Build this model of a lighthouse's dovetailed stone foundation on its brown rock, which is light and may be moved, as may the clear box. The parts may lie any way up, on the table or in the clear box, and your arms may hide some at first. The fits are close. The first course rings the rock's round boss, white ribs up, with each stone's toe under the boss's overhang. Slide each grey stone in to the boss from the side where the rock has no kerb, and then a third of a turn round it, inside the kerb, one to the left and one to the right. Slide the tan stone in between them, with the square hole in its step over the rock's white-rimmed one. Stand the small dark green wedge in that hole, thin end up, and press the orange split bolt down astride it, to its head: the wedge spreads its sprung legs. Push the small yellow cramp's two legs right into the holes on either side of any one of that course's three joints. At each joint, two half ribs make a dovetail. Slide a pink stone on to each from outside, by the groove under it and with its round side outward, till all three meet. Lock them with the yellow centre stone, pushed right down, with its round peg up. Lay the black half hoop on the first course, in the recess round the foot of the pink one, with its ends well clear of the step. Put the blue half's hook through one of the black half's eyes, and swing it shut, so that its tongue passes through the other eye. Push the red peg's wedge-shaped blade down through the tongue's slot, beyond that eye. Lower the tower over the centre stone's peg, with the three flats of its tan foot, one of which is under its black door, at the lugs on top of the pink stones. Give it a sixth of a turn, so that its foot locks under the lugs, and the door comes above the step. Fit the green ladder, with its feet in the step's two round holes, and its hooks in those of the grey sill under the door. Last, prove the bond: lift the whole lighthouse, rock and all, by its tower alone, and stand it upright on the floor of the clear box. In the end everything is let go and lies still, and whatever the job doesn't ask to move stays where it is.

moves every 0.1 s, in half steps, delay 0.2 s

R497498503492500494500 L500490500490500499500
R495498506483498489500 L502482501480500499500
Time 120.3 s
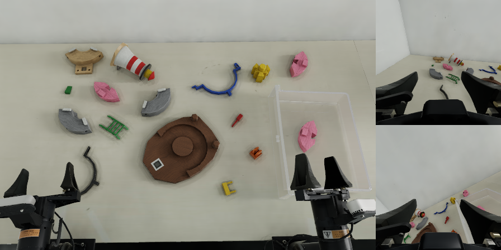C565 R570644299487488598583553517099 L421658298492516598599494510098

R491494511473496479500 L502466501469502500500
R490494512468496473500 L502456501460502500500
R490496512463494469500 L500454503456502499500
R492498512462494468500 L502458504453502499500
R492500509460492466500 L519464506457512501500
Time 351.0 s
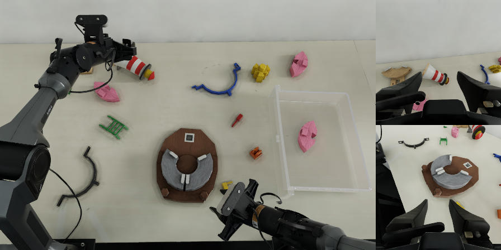C565 R520693285439572532550504587048 L451661390525565572597485480079

R500506497 L439532522488490508500
R500504497 L452520517492492506500
R500504497 L450522512492492506500
L446526514492492506500
L436532514489490507500
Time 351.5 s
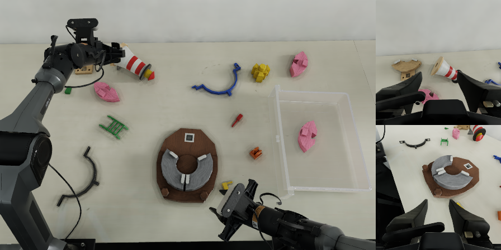C565 R520693285438572532549503587048 L440671393517573566599488488079

L448522511492492506500
L448524508492492506500
L445526509492492506500
L435532508489490507500
L447522507492492506500
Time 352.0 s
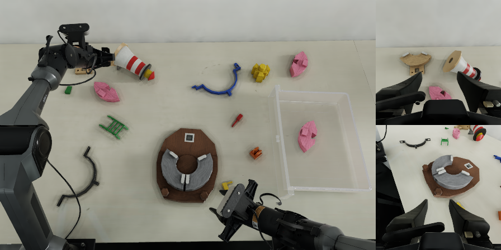C565 R520693285438572532549503587048 L429680394510579560599491495079

L449524504492492506500
L454524505493492505500
L454524505493492505500
L456522505495494506500
L469510505497496503500
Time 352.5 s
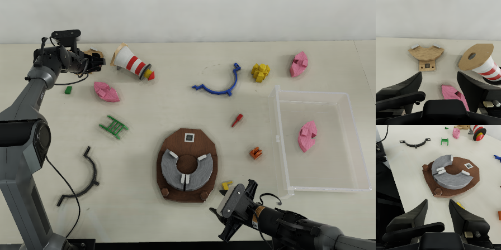C565 R520693285438572532549503587048 L418690394504584554600494502079

L478504507500496503500
L484502507
L485500508503498503500
L485500508503498503500
L487500510
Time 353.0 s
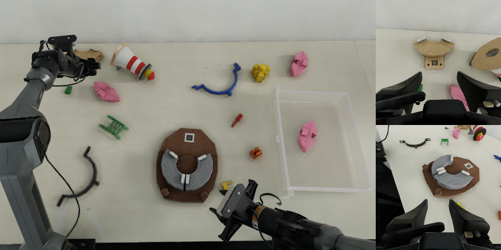C565 R520693285438572532549503587048 L413696393501587550600496505079

L488498511503498503500
L488496511
L488494511
L490486512
L494482513506500502500
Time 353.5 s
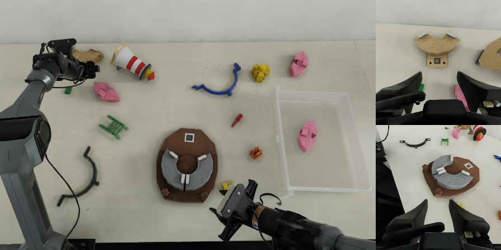C565 R520693285438572532549503587048 L411699393500588548600496507079

L497480513506500502500
L497480513506500502500
L498480512506502502500
L500480513506502502500
L499484510
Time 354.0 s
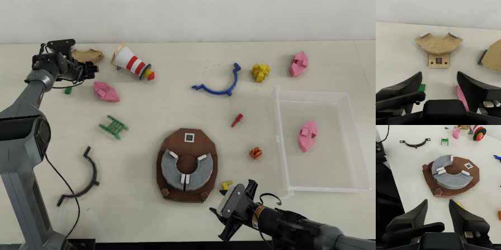C565 R520693285438572532549503587048 L410699393499587549600497507079

L500488506
L500492503
L500494503
L502494501
L502494501
L502496501
L502496501
L500496500
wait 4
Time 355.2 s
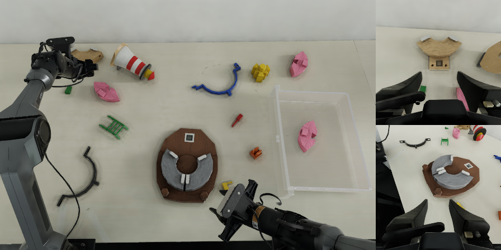C565 R520693285438572532549503587048 L410698394499586550600497507079

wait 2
L500514513
L499524523
L498532527499502502500
L499542520
L501544511493502499500
